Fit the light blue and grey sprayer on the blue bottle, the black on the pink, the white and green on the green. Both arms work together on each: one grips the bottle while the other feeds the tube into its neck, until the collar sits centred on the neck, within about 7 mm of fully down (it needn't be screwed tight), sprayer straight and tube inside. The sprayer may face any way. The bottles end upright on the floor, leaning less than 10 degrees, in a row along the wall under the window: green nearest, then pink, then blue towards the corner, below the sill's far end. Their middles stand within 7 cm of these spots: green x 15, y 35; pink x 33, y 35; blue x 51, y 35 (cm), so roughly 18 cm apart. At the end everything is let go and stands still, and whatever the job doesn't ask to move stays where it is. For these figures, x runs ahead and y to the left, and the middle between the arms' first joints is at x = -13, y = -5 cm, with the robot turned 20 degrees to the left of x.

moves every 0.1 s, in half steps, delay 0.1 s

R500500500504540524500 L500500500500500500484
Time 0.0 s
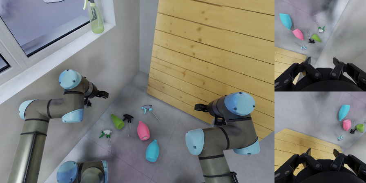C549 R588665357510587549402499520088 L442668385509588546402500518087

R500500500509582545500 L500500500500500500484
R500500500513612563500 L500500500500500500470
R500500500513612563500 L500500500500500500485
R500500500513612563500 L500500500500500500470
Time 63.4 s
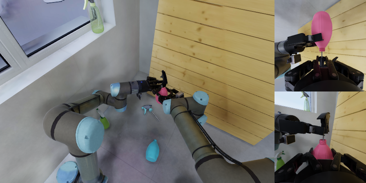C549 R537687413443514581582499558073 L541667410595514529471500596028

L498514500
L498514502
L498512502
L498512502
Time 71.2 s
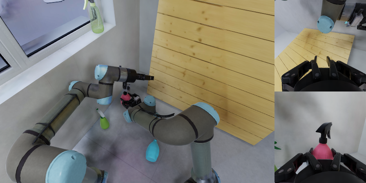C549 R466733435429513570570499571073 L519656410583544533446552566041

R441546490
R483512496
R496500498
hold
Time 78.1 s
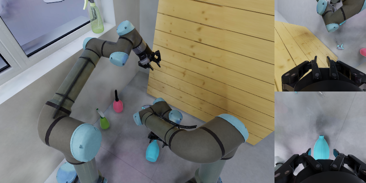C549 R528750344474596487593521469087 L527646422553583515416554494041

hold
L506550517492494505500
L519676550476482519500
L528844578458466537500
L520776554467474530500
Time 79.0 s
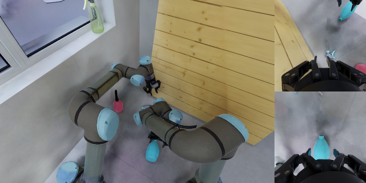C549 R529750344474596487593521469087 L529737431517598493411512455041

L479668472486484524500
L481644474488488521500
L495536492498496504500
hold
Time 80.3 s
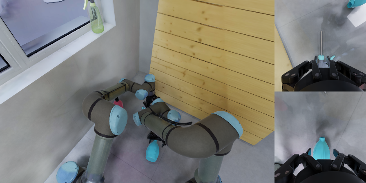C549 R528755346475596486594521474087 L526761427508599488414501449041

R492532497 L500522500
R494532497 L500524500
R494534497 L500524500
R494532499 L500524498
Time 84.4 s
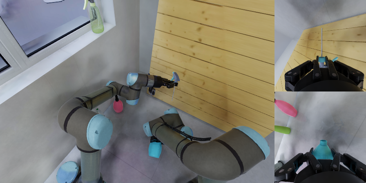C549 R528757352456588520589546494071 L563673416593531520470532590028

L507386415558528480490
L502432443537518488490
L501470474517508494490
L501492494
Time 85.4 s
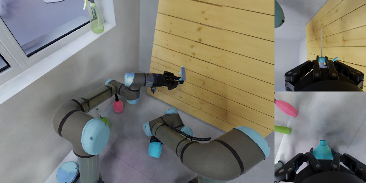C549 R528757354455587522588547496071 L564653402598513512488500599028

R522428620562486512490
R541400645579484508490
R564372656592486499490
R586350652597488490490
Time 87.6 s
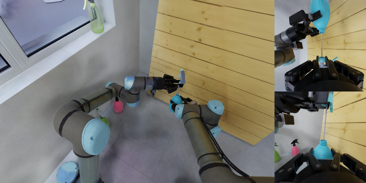C549 R561696403456523587589496546071 L564658400598513512488500599028

R500482500 L498516498
R500484500 L500514500
R500486500 L500514498
R500486500 L500514500
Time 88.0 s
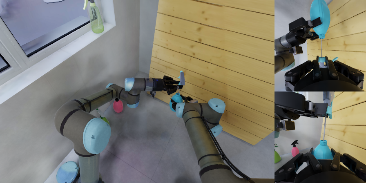C549 R561693403456523587589496546071 L564660400598513512488500599028

R500488500 L498512498
R500488500 L498512500
R500490500 L498510500
R500490500 L500508500
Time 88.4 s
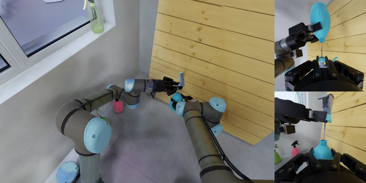C549 R561691403456523587589496546071 L564662400598513512488500599028

R500492500 L500508500
R500492500 L498508500
R500494500 L498508500
R500494500 L498506500
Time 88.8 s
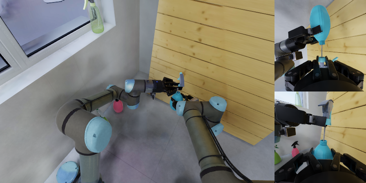C549 R561690403456523587589496546071 L564663400598513512488500599028

R500494500 L500506500
R500492500 L500508500
R500494500 L498508500
R500494500 L498508498
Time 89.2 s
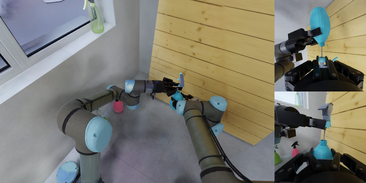C549 R561689403456523587589496546071 L564664400598513512488500599028

R500494500 L498506498
R500492500 L500506500
R500494500 L500506500
R500494500 L500508500
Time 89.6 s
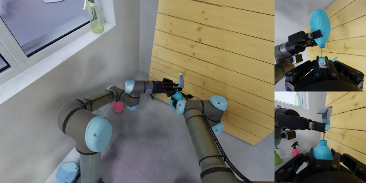C549 R561688403456523587589496546071 L564665399598513512488500599028

R500494500 L500506500
R500496500 L500504500
hold
hold
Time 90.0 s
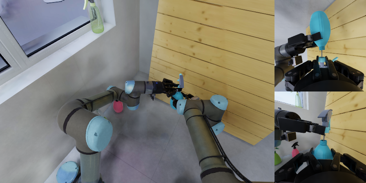C549 R561687403456523587589496546071 L564666400598514512488500599028

hold
L498508500496500500490
L498514500494500499490
L498518502492500499490
L498518504492500499490
L498516504492500499490
L498516504494500497490
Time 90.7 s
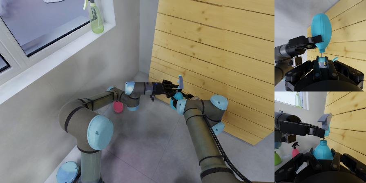C549 R561687403456523587589496546071 L564669400599513511488505599028

L498514504494500497490
L498512504
L498510502494500499490
L498506502
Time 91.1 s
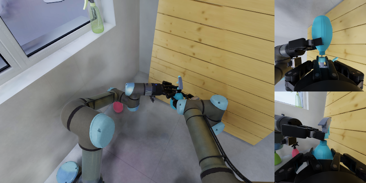C549 R561687403456523587589496546071 L564671400599512510489509599028

L498508502
L498508502
L498508502
L498508500
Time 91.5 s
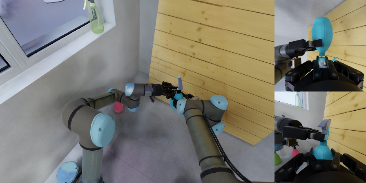C549 R561687403456523587589496546071 L564672400599512510489510599028

L498506502
L500506502
L500506502
L500506500
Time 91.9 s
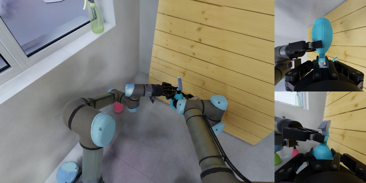C549 R561687403456523587589496546071 L564673400599512510489510599028

L500506500
L500506500
L500506500
L500506500
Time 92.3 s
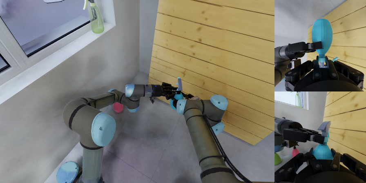C549 R561687403456523587589496546071 L564673400599512510489510599028

L500508500
L500508500
L500506500
hold
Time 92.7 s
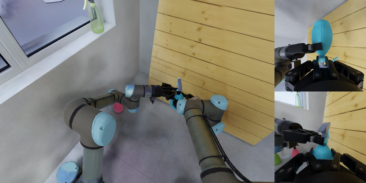C549 R561687403456523587589496546071 L564674400599512510489510599028

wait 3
L500504500
L500508500
L500508498
L500504498
L498504500500500502514
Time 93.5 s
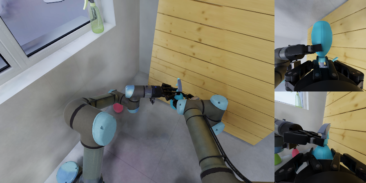C549 R561687403456523587589496546070 L564675400599512510489510599028

L498502500500500502513
L498502500500500502513
L498498500500500500507
L488496499
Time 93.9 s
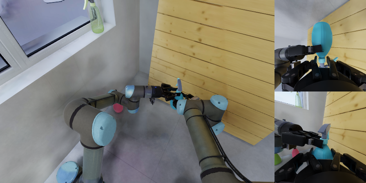C549 R561687403456523587589496546071 L564676400599513510489510599041

L480494498
L474492499
L478494498
L478494498
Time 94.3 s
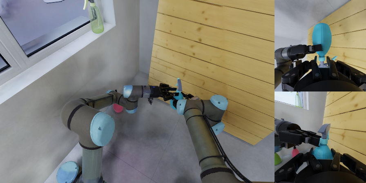C549 R561687403456523587589496546071 L561675399599513510489510599041

L482496498
L486496499
L486490499
L480484498
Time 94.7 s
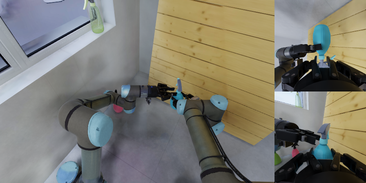C549 R561687403456523587589496546071 L558675399599513510489510599041

L474476497
L474478497
L480480498
L490490499
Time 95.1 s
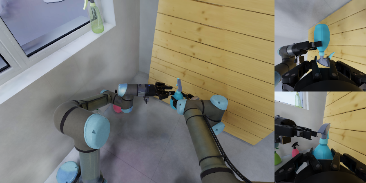C549 R561687403456523587589496546071 L553671399599513510489510599041

L496496500
hold
hold
L483420512514496495500
L448272519535490486500
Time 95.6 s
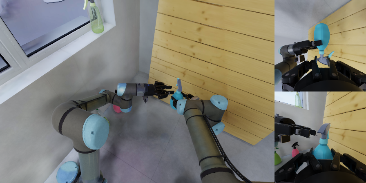C549 R561687403456523587589496546071 L552668399599512511488509599041

L450286517533490487500
L450304501529490489500
L479424496512496495500
L484436498510496497500
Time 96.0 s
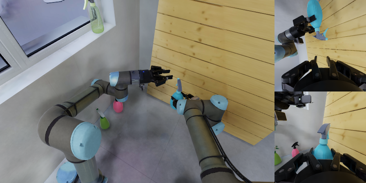C549 R561687403456523587589496546071 L544635401598503517483493598041

hold
hold
hold
hold
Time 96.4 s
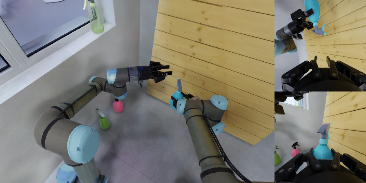C549 R561687403456523587589496546071 L543631401598502518482491598041

R495502511
R480506536502496500490
R456516577502492500490
R427530614504488502490
R400546643504484502490
R374566660504480502490
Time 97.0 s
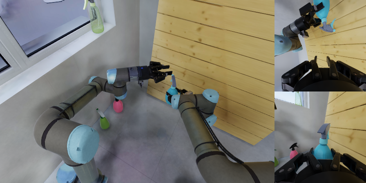C549 R549691421450521584586496552071 L543631401598502518482491598041

R350584668504478502490
R328606665504478504490
R314624650504478504490
R310638630504478504490
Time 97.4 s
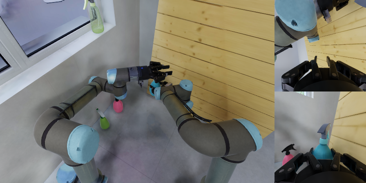C549 R524705447440518578579495561071 L543631401598502518482491598041

R312644604504480504490
R325638580504482504490
R351624554502484504490
R385600536502488502490
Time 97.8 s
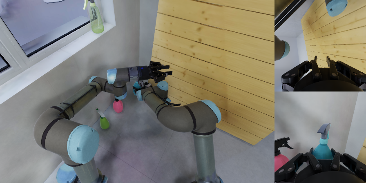C549 R492730465431514571571495570071 L543631401598502518482491598041

R427566518500492502490
R467530507
R492510501
R498504498
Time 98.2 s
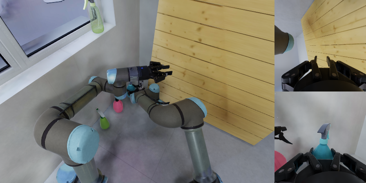C549 R480740469427513567568495574071 L543631401598502518482491598041

R498504498
hold
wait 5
R500512500
R500524500
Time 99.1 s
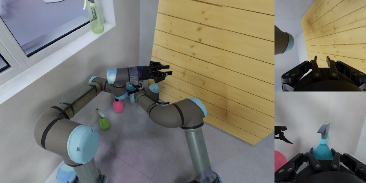C549 R479741469427513567567495574071 L543631401598502518482491598041

R500522500
R500512500
R500506500
R500508500
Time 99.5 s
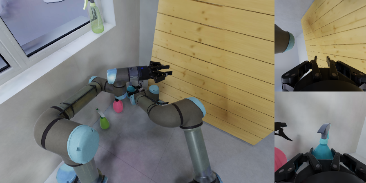C549 R479744469427513567567495574071 L543631401598502518482491598041

R500508500
R502504500500500500517
R502500500500500500517
R502498500500500500517
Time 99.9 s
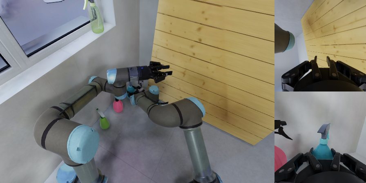C549 R479745469427513567567495574072 L543631401598502518482491598041

R502498500500500500514
R511496493
R518494484
R526492479
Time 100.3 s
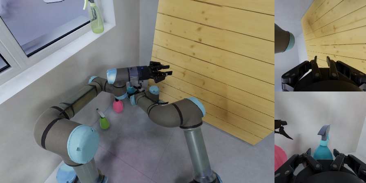C549 R480745468427514567567495574087 L543631401598502518482491598041

R526490479
R520492484
R520492484
R520492484
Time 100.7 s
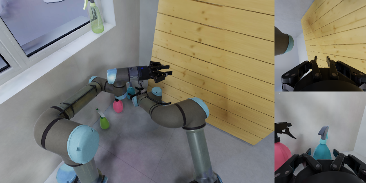C549 R484745464427514567567496574087 L543631401598502518482491598041

R524492481
R520492484
R518492484
R517492486
